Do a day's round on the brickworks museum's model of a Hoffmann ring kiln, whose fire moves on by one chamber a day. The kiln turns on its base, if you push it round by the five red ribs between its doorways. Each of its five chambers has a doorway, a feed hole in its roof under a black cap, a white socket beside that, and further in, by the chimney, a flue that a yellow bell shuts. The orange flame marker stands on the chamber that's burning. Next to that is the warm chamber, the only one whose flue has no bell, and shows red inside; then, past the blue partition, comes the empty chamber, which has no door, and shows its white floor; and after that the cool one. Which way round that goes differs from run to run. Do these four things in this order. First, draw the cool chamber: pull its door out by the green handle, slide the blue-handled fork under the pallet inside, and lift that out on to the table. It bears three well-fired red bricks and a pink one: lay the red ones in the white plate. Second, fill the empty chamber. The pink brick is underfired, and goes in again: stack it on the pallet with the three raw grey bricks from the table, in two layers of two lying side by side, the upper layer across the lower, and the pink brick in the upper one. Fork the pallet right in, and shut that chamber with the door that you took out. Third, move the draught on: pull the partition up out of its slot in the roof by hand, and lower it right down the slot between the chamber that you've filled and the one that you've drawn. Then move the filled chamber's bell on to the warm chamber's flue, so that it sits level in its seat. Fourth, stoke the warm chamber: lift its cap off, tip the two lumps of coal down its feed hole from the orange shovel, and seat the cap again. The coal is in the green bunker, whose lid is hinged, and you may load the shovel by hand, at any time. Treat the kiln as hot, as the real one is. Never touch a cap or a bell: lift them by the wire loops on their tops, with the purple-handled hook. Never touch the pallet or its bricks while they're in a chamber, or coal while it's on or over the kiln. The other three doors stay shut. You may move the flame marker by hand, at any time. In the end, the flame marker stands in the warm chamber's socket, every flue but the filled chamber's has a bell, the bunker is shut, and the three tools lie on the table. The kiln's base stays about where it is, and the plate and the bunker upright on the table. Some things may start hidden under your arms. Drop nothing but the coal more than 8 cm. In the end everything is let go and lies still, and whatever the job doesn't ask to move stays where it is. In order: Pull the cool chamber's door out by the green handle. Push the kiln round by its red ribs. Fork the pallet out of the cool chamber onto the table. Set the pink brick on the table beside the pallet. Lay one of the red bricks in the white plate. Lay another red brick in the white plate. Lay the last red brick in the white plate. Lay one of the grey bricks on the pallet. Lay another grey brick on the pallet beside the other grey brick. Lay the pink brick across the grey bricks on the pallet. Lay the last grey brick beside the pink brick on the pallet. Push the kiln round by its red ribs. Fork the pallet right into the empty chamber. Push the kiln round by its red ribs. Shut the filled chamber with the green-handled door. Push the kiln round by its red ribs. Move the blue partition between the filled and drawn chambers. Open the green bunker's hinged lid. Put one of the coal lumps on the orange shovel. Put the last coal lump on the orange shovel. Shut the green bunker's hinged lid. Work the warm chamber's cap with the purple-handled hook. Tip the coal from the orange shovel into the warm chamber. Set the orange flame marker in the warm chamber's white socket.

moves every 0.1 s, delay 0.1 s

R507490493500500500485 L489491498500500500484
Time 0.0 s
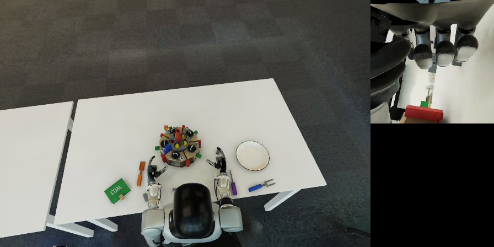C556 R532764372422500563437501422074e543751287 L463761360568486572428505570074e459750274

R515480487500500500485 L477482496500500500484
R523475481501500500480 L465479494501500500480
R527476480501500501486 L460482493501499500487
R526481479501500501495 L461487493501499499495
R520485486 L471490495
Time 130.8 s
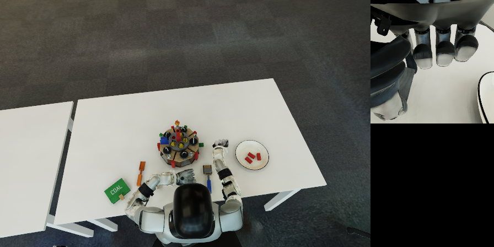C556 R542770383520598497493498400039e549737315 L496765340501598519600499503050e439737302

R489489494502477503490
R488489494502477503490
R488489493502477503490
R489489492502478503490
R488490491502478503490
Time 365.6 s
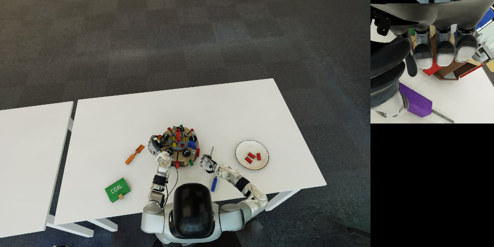C556 R525770364521581555594499465032e569728306 L462747392537516592407497538012e461742310

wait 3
L499495500
L499490500
L499481500
L499472500
L493470492502503499491
L488473484501508499491
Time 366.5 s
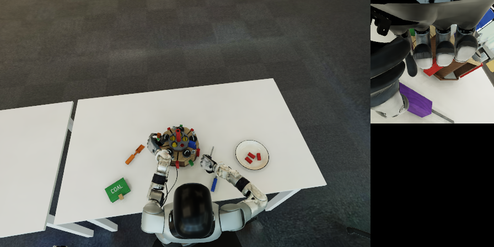C556 R525770364521581555594499465032e569728306 L459739391538516591408495539012e457741308

L492481471502513499491
L500489463502517498491
L504493466502516498491
L514494468503516498491
L520497468503515499491
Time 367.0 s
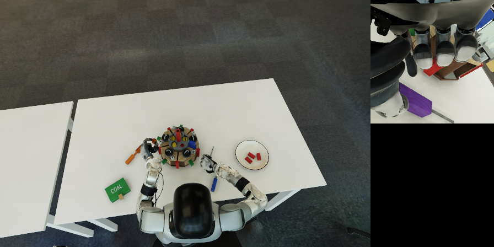C556 R525770364521581555594499465032e569728306 L459736376556515582418494557012e447744299

L521500470502514499491
L527500475503514499491
L529502480502514499491
L528504483502512499491
L520504488502509499491
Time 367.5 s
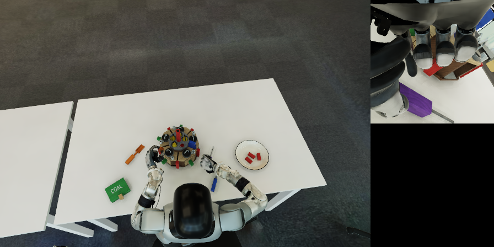C556 R525770364521581555594499465032e569728306 L470738367570513570431492572012e445745291

L516504494501507499491
L514504499501506500491
L512505501500505500492
L509505501500504500492
L507504501500503500492
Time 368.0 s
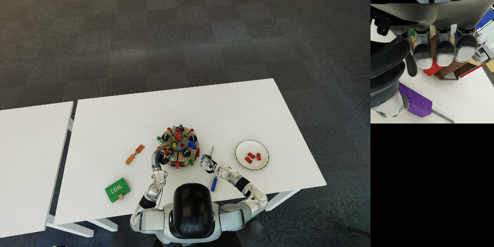C556 R525770364521581555594499465033e569728306 L475739366576512564437491577012e444745290

L506504501500503500492
L506504502
L506504502500503500492
L504503501
L501502500
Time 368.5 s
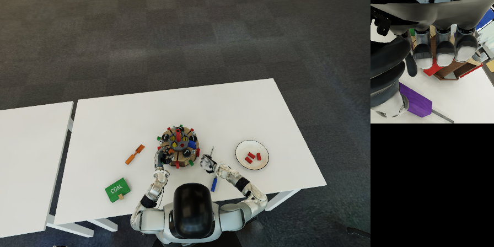C556 R525770364521581555594499465033e569728306 L479740367579513560441490580012e445745291

hold
hold
hold
hold
hold
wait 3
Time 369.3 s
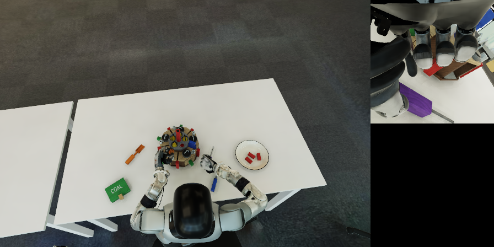C556 R525770364521581555594499465033e569728306 L478740367579512560441490580012e445745291

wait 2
L501502500
L501503500
L501503499
L502502499
hold
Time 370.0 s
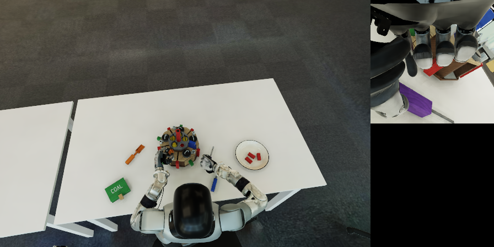C556 R525770364521581555594499465033e569728306 L478741366579512560441491580012e445745290

hold
L500502500
L500504500
L500507500
L501507500
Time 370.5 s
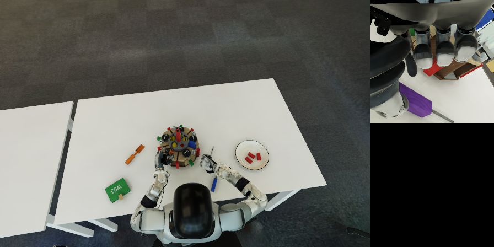C556 R525770364521581555594499465033e569728306 L478743366579512560441491580012e445745290

L501508500
L500509500
L499508500
L499508500
L499511500
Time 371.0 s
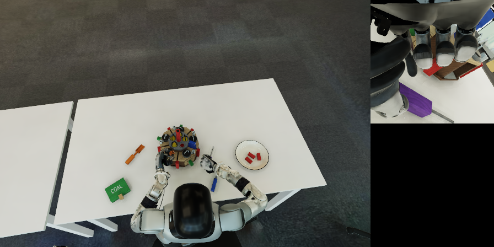C556 R525770364521581555594499465033e569728306 L479744366579510560441489580012e445746289

L499511500
L499511500497499501492
L499504500
L499503500
L499502500
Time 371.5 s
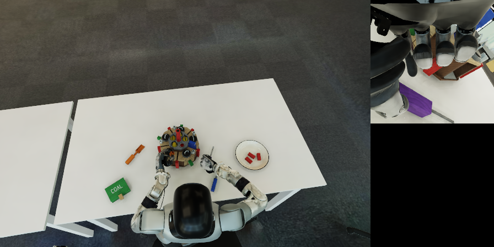C556 R525770364521581555594499465033e570728306 L479747367579511560440490580012e445746288

L499502500
L499502499
L500502499
L500502500
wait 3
R512495500 L499501500500500500525
R523491500 L499501500500500500525
R532491499 L500500500500500500516
R533496498 L502495500
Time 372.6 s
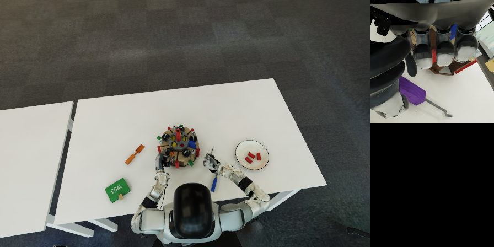C556 R532768365522580556594498466033e572725304 L478748366578513561440491579029e445746288

R523500498 L502495500
R511501499 L502495500
R503501499 L496492497
R503502499 L491488492
R503502499 L481485488
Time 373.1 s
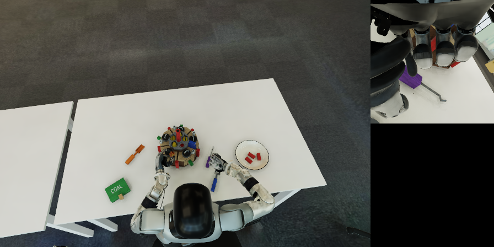C556 R537767364521580556594499466033e574723302 L476745365578513561440489579029e444745286

R504502499 L477484488
R502501500 L481486491
L483491496
L483496500
L482498501
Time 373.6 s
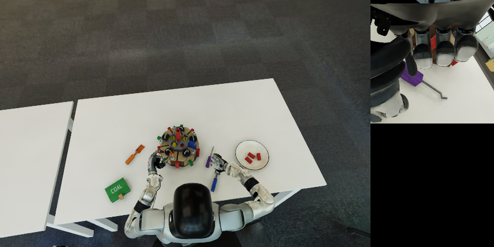C556 R537768364521581555594499466033e574723302 L469741362579512560441490580029e439743283

L484499502
L486500501
L488500501
L488501501
L488501501
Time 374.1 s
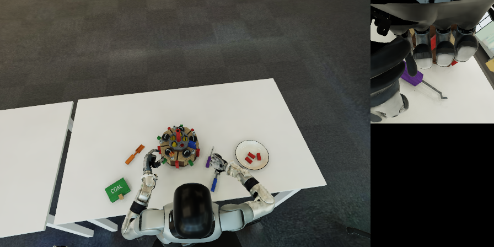C556 R537768364521581555594499465033e574723302 L464740362579512560441489580029e437741281

L488501501
L491501501
L493501500
L495502500
L496502500
